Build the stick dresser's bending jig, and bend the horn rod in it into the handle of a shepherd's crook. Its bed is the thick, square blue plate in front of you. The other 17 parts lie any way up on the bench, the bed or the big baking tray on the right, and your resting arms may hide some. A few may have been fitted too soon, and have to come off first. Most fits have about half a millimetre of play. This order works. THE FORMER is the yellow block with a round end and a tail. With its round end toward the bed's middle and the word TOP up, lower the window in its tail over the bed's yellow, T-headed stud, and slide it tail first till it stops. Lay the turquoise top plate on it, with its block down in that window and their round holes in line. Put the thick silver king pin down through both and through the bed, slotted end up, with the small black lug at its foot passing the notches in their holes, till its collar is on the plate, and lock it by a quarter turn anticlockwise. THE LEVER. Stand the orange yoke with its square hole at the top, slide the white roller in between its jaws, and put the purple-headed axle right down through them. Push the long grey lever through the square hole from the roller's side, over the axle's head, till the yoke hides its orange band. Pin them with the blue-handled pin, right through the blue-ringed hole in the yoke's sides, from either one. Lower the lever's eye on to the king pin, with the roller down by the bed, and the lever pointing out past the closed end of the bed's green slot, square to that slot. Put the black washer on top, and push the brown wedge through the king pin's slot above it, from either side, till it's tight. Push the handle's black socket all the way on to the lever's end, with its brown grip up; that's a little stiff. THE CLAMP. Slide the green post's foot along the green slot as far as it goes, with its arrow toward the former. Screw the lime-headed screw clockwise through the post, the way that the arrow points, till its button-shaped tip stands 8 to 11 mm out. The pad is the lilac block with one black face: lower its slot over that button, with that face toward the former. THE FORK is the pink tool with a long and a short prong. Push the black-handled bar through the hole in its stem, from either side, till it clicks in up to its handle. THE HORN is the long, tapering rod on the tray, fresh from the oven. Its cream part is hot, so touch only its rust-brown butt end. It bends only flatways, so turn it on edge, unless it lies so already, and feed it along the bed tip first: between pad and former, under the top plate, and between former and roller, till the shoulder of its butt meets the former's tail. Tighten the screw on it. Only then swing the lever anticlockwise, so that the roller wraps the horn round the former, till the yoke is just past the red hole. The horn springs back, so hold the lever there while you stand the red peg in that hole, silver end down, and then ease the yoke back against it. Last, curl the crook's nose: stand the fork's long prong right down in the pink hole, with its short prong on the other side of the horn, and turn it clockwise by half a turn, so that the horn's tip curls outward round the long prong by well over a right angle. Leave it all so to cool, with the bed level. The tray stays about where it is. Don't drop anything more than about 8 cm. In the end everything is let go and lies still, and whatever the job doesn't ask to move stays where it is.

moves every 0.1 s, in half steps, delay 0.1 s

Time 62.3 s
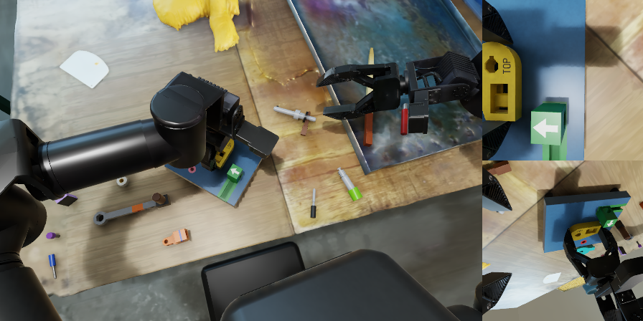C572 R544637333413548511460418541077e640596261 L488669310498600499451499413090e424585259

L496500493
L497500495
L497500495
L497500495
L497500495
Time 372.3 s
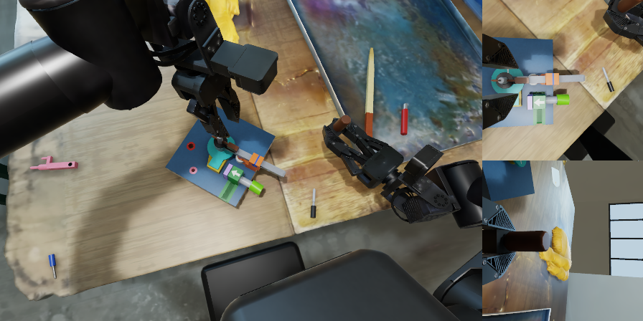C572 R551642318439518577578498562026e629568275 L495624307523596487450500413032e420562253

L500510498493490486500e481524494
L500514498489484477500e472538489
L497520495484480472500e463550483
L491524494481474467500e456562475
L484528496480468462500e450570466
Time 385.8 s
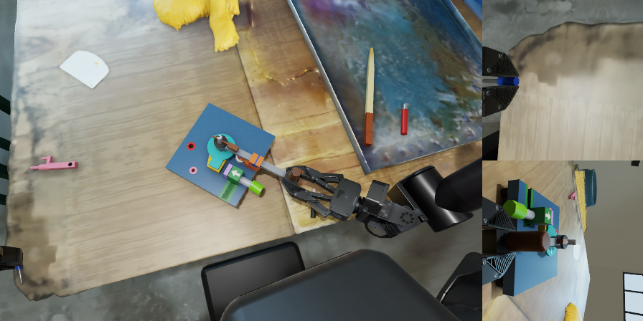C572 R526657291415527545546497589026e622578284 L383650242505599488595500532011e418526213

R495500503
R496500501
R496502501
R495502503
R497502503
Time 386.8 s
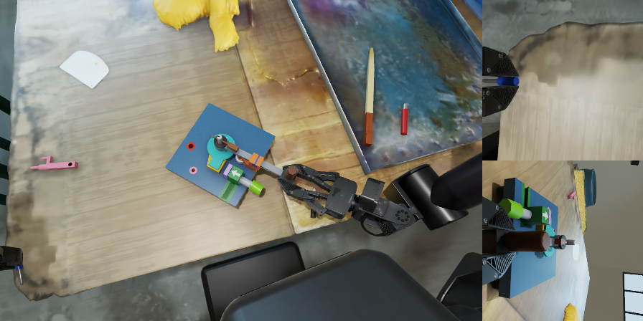C572 R524657292415527545546497589026e620578285 L383650242505599488595500532011e418526213

R497502503
R495502503
R495502503
R497502503
R497502503
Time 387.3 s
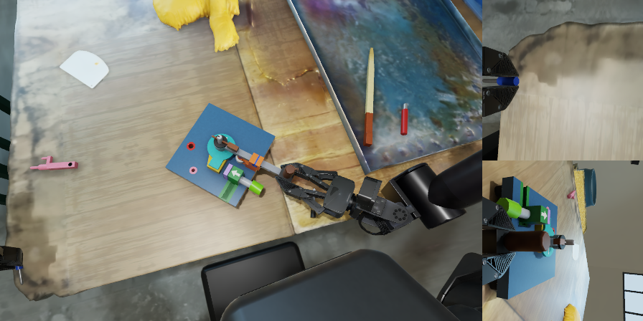C572 R523657293415527545546497589026e620578286 L383650242505599488595500532011e418526213

R495502503
R495502503
R495502503
R495500505
R497502503
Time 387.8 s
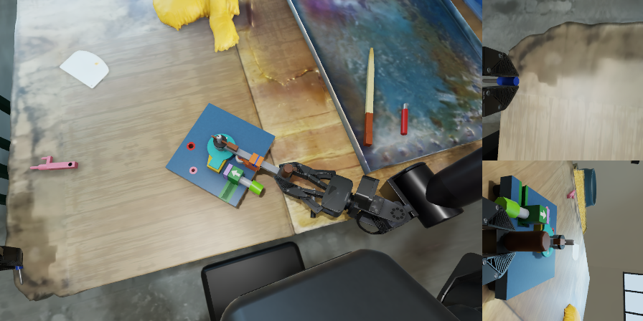C572 R522657293415527545546497589026e619578286 L383650242505599488595500532011e418526213

R497502503
R495500503
R495500505
R495502505
R495502505
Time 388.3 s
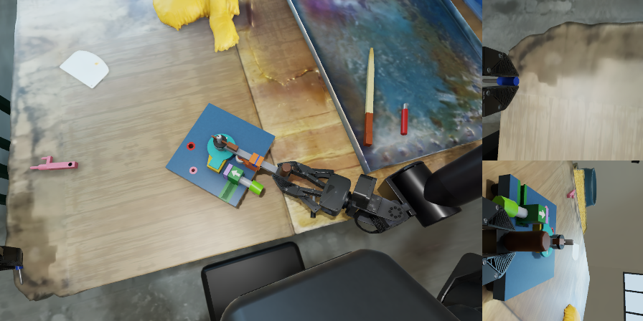C572 R521657294415527545546497589026e618578287 L383650242505599488595500532011e418526213

R495500503
R497500503
R497502505
R495502505
R495500505
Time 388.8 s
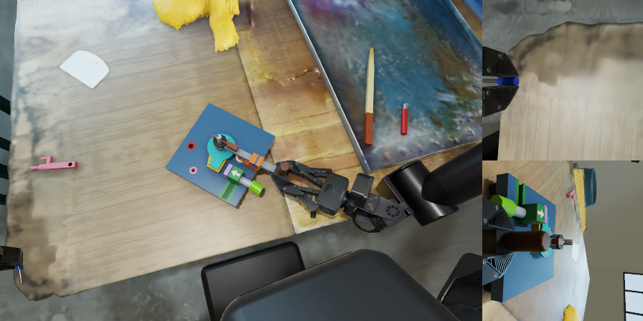C572 R520657294415527545546497589026e618578287 L383650242505599488595500532011e418526213

R497500503
R497502503
R497500503
R500500500
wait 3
R503500507500496500490
R506500512500492500490
R507500516500490500490
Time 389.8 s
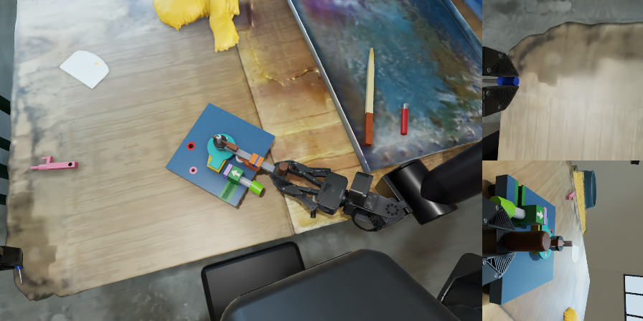C572 R520657295413527542543498590026e617577287 L383650242505599488595500532011e418526213

R507500516502492500490
R507500516502492499490
R507500514500494498490
R505500514502494499490
R504500511502494500490
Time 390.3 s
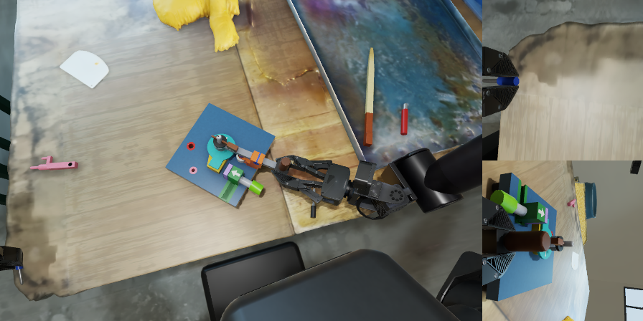C572 R521657297411527536537497593026e615575288 L383650242505599488595500532011e418526213

R504500511
R504500511500496500490
R504500511
R504500509500498498490
R504500509500498500490
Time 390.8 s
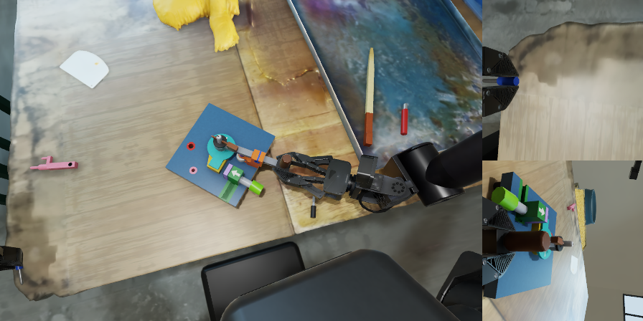C572 R521656298409527533533498594026e614574289 L383650242505599488595500532011e418526213

R504500509502496500490
R502502509
R503502507500496500490
R503500507
R502500509500496498490
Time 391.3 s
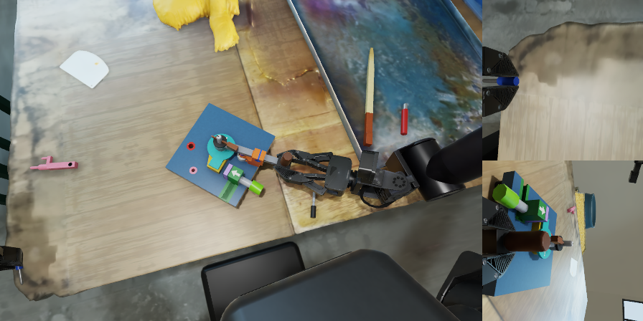C572 R522656299408526530530498595026e614573289 L383650242505599488595500532011e418526213

R502500509
R502500509502496500490
R502500509
R502502509
R501500504
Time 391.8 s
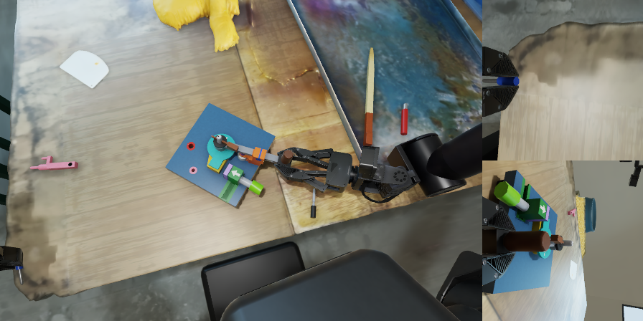C572 R522656301407526527528497596026e613573289 L383650242505599488595500532011e418526213

R501500504
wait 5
R500500502
R498500501
R495500503
R493500503
R500500500
hold
R500500500
R500500498
R502500499
R505500497
R505500497
R505500497
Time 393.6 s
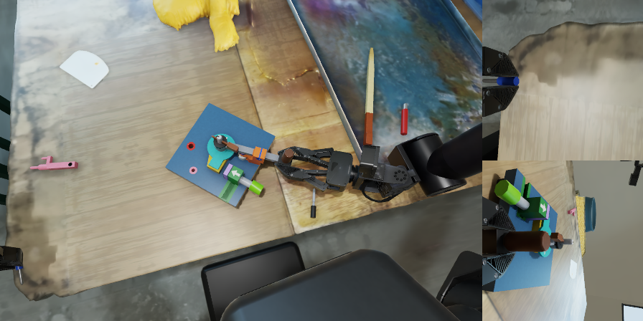C572 R523657301408526528528497596026e613573289 L383650242505599488595500532011e418526213

R503500497
hold
hold
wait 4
L500498502501504502490e503496497
L498496508500518508490e510490494
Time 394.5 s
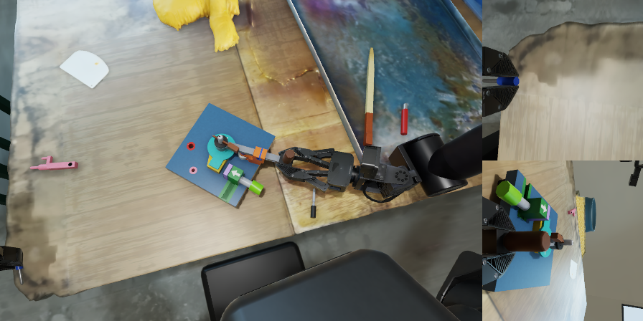C572 R523657301408526528528497596026e613573289 L383650243504599488595500531011e419525213

L498492518501534515490e520482492
L508486537505550522490e531474489
L517480551506564526490e541466485
L534474567510576529490e548464480
L555470583512586529490e553462475
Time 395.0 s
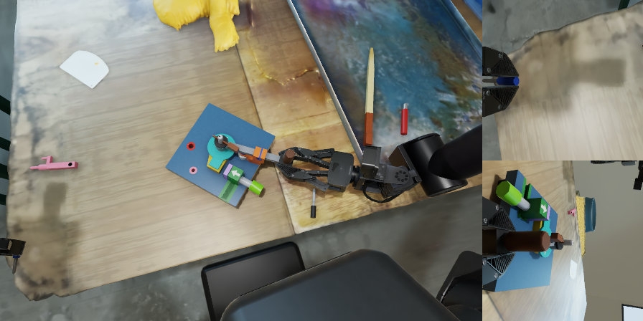C572 R523657301408526528528497596026e613573289 L384647252479598496597520485011e426520210

L585468585514592528490e558462472
L614470582515594524490e561464469
L642478562514594518490e563468466
L657486541513592513490e562472465
L662496509508584510490e559476467
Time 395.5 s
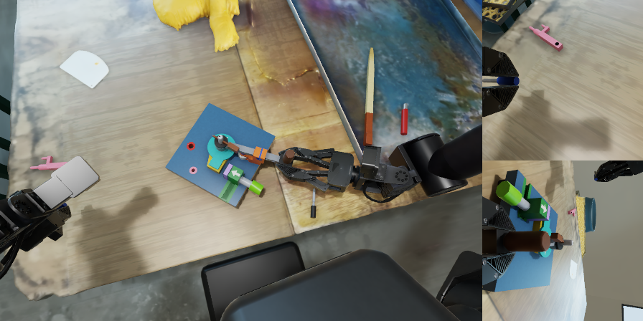C572 R523657301408526528528497596026e613573289 L414641271471590532549543424011e440512203

L655504485505572505490e552482469
L634508470502560500490e545486474
L600510466500544500490e534490479
L557506474500526500490e519496488
L526502487500510500490e510498494
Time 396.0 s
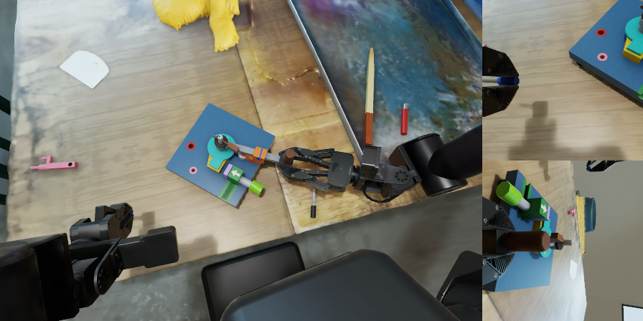C572 R523657301408526528528497596026e613573289 L443643266488589544508545411011e449509198

L507500497
hold
hold
hold
L503498503e495500497
L507492512503502495490e486502489
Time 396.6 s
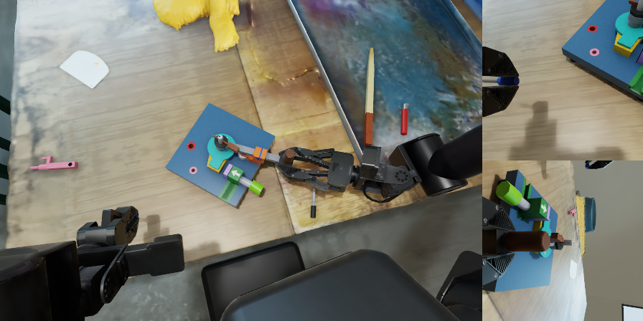C572 R523657301408526528528497596026e613573289 L443643266488589544508545411011e449509196

L517482524509504490490e475506476
L520472536512506484490e461510464
L528462548515508479490e447518453
L529450554520508476490e437526444
L532440557522512474490e428536438
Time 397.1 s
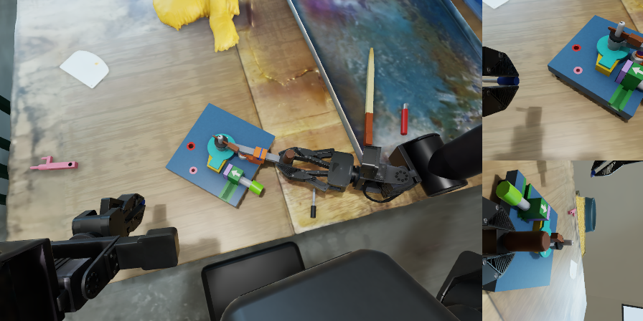C572 R523657301408526528528497596026e613573289 L449636274503585553509552415011e439513188

L532430555523514472490e421548432
L533424553525516471490e415562433
L532422547527520471490e410576436
L530424538527524473490e409590442
L530430532526528475490e409604452
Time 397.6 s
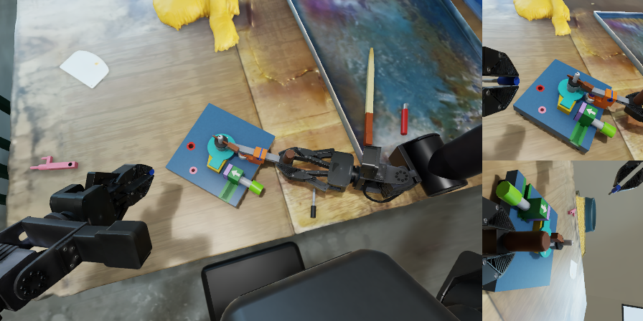C572 R523657301408526528528497596026e613573289 L458619285532569565508566425011e419529175

L531438524528532478490e409616467
L536450514525534479490e416626482
L541466508524536483490e422632500
L548482505523540489490e429636521
L557500501520544494490e439636543
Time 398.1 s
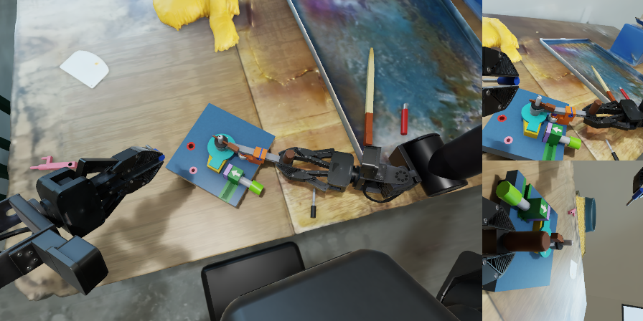C572 R523657301408526528528497596026e613573289 L467610287561551561496579439011e400558172

L566514499520546501490e451630562
L575528497519548505490e463620578
L579540494518550510490e476610593
L583552495517550516490e488596606
L585558495517550523490e498580615
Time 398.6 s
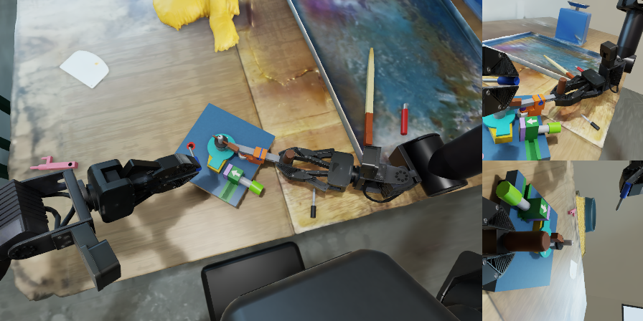C572 R523657301408526528528497596026e613573289 L484621285578550538466585459011e391585191

L581564494518550527490e510564617
L576570493518548529490e520548618
L569570496519544531490e527534613
L558568497519542533490e532522608
L547564501519540533490e536512601
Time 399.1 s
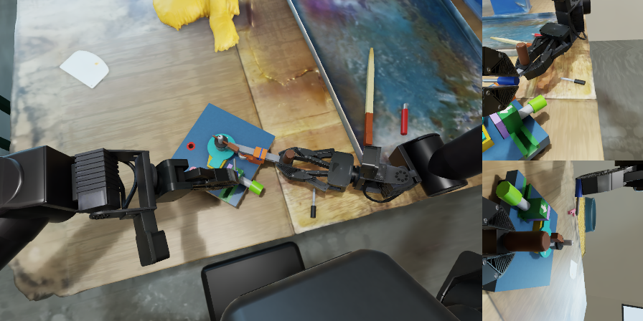C572 R523657301408526528528497596026e613573289 L500640283572568516433574492011e395598217

L537560507519536533490e538504591
L529552507517530531490e537498578
L521542507514526526490e534494565
L513534507513522522490e529494552
L508524510510516517490e522494538
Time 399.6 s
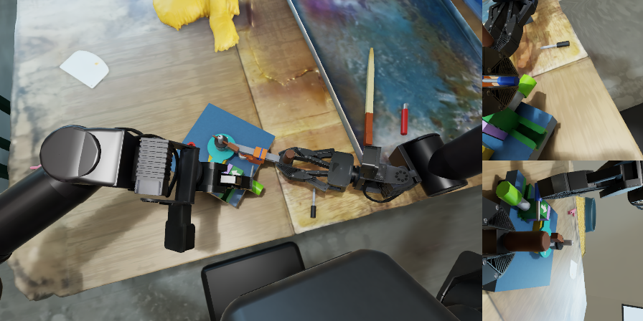C572 R523657301408526528528497596026e613573289 L506654285556582511418553520011e403599235

L505514505506508512490e515496524
L501506504503502505490e506498510
L501502502
hold
hold
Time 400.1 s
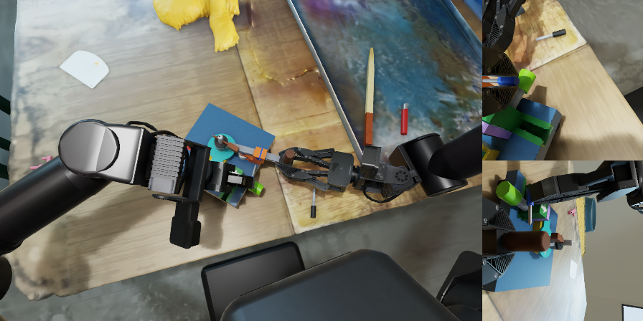C572 R523657301408526528528497596026e613573289 L507655286553584511416549524011e405598239

hold
L501500502
L503498503500502500490
L503498505
L503498505
L503498505498502500490
L503498503
L501498502
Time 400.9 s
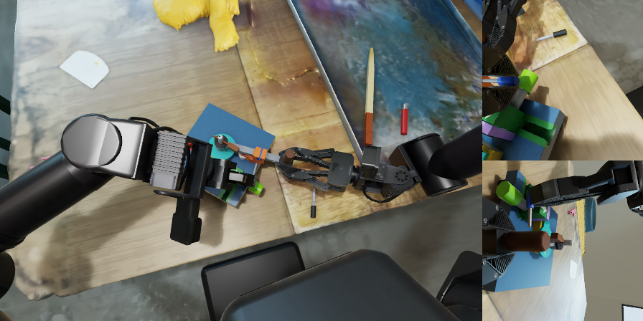C572 R523657301408526528528497596026e613573289 L507655287553584510417549525011e406598240

L501498502
L503498503
L503498503
L503498503498502501490
L503498505
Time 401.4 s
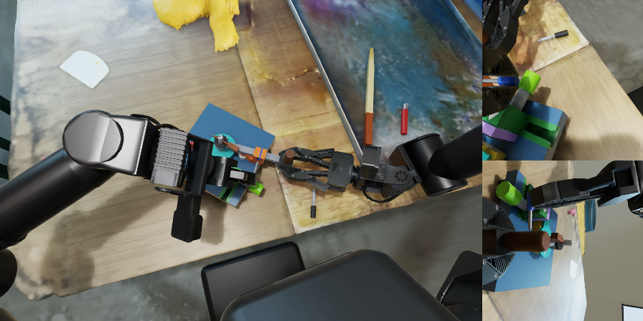C572 R523657301408526528528497596026e613573289 L508655288553585509417549525011e407597241

L503498505
L501498504
hold
hold
hold
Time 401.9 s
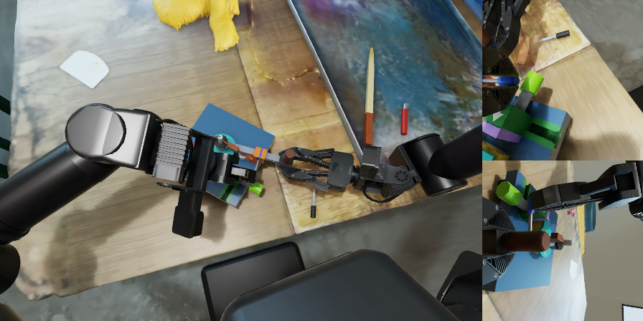C572 R523657301408526528528497596026e613573289 L508654289552585509417549526011e408597243

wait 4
L500500502
L501500504
L503500505
L503500505
L501500504
hold
L501500504
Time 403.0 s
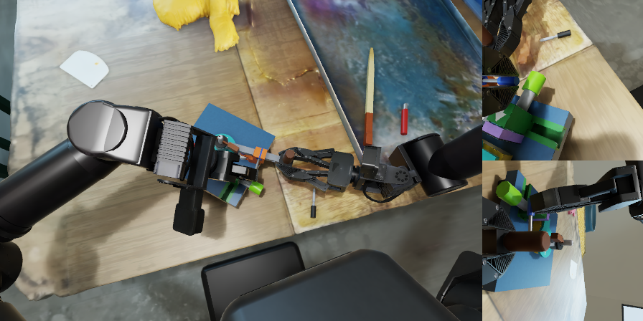C572 R523657301408526528528497596026e613573289 L508654290552585509416549525011e409597244

L503500505
L503500507
L501500506
L501500506
L501500504
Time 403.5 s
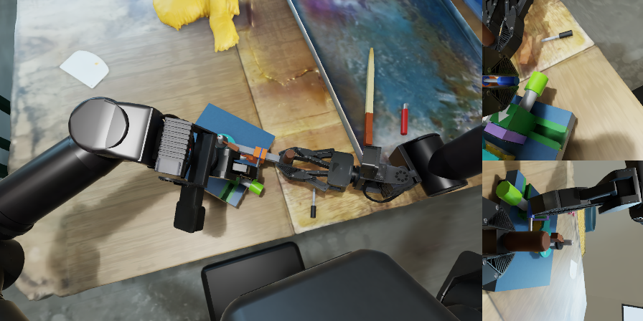C572 R523657301408526528528497596026e613573289 L509654291552585508417549526011e409597245

L501500504
L501500506
L503500507
L503500507
L500500500
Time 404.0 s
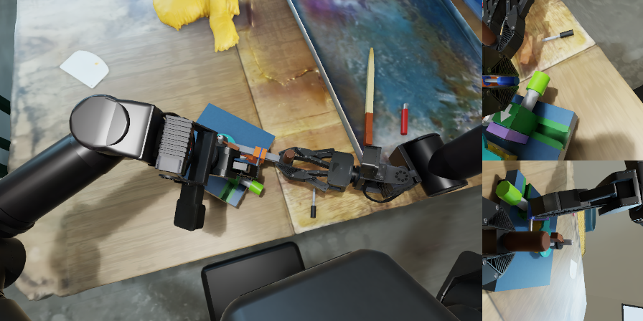C572 R523657301408526528528497596026e613573289 L509654292552585508417549526011e410597245

hold
hold
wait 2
L501500502
L501500504
L503500507
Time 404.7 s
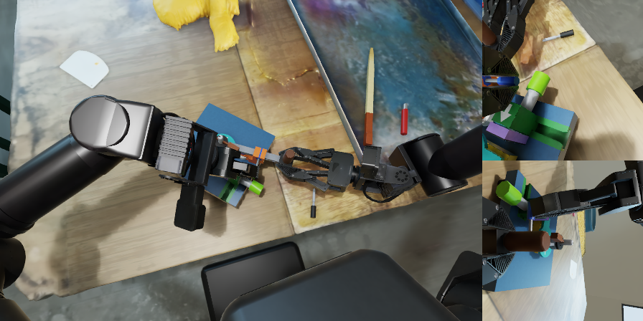C572 R523657301408526528528497596026e613573289 L509654292552585508417549526011e410597245

L502500509
L500500500
L500500500
hold
hold
